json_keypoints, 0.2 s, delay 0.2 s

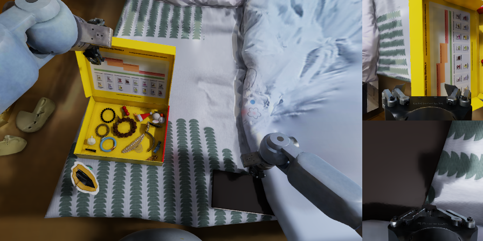R 402 -400 9, -12 -13 -98, 98 12 -13, 0. L 778 162 340, 58 -11 -81, -79 14 -59, 81. Camera 300 1 873, 37 -12 -92, -5 -99 11
{"right": {"points": [416.0, -383.8, 127.1, 392.1, -400.9, 10.4, 411.7, -398.6, 7.7]}, "left": {"points": [708.1, 174.2, 436.5, 737.8, 168.8, 309.9, 817.8, 154.4, 369.2]}}

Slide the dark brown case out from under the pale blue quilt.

{"right": {"points": [402.4, -374.7, 122.3, 378.7, -410.8, 9.8, 398.4, -408.7, 6.8]}, "left": {"points": [730.2, 173.4, 411.7, 760.1, 168.0, 285.3, 839.4, 154.4, 343.9]}}
